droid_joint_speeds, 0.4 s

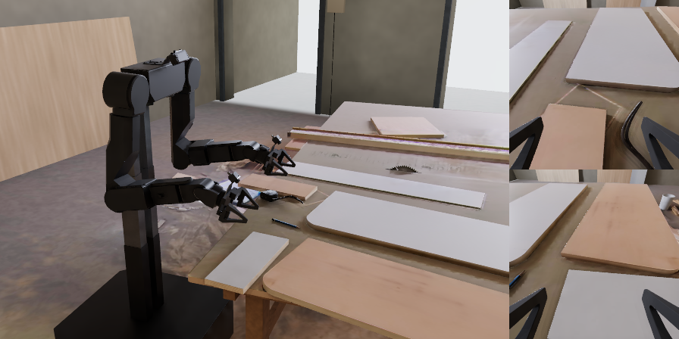R joints 3 5 -2 -105 -6 -1 33, 448 -233 121, 94 -1 -35, -1 -100 -2, 99. L joints -4 -5 0 105 4 -1 -32, 445 220 116, 93 -2 -36, -3 -100 -2, 99. Camera 982 -1669 829, -32 88 -34, 94 34 0

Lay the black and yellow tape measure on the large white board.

[-0.34, 0.06, -0.04, 0.21, -0.06, -0.02, 0.66, 0.01, 0.00, -0.20, -0.04, 0.12, 0.20, -0.26, -0.47, 0.01]
